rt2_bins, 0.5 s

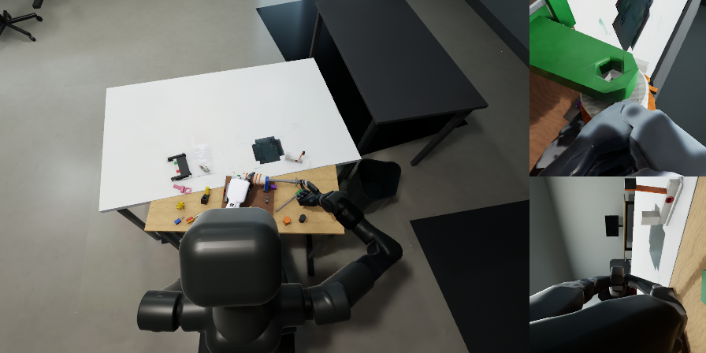R 494 -229 99, 91 41 1, 0 1 -100, 11, tips -22 110 162, -23 143 179, -27 98 112, -46 102 113, -63 103 107. L 509 -19 95, 54 -72 -44, 49 -16 86, 53, tips 47 101 159, 49 175 163, 42 111 102, 62 113 95, 77 117 89. Camera -27 -37 1125, 47 -3 -88, -4 -100 2

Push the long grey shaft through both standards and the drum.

0 129 139 128 128 128 128 255 128 128 128 128 128 128 128 128 128 128 128 128 128 128 128 127 127 127 129 128 127 243 128 128 128 128 128 128 128 128 128 128 128 128 128 128 128
